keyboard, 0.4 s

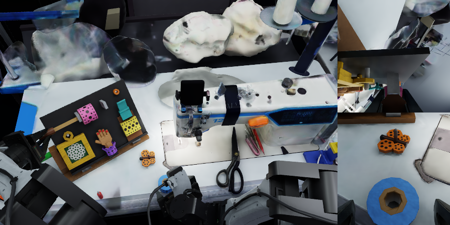R 1 792 297, -50 50 71, 82 1 57, 78. L -339 646 386, 26 45 86, -34 -79 51, 17. Camera 820, 0 81 58, 100 0 0

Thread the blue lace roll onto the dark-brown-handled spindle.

R> a5 f4 w7 L> x5
